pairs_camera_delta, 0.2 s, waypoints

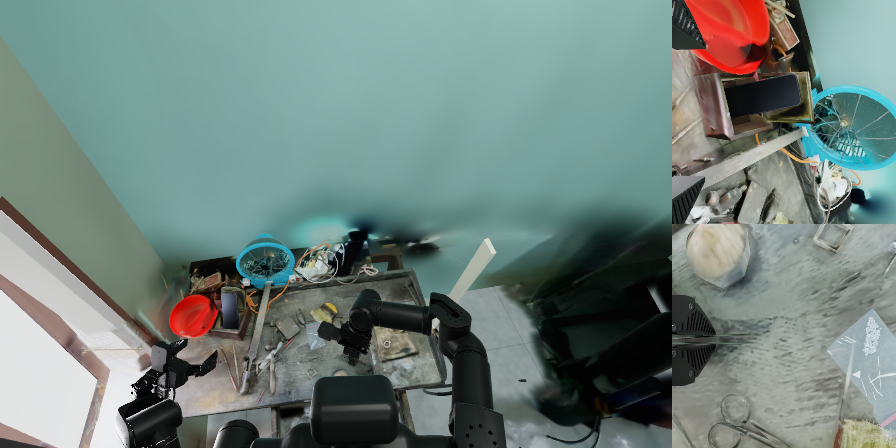R 68 495 1238, 3 65 76, 38 -71 59, 8. L -437 404 1127, 27 -20 94, 94 25 -21, 108. Camera 1274, -2 -66 -75

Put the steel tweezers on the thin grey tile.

R: position x=+0 y=-3 z=-5 rotation rx=+0.0 ry=-0.3 rz=+0.4 grip=-8
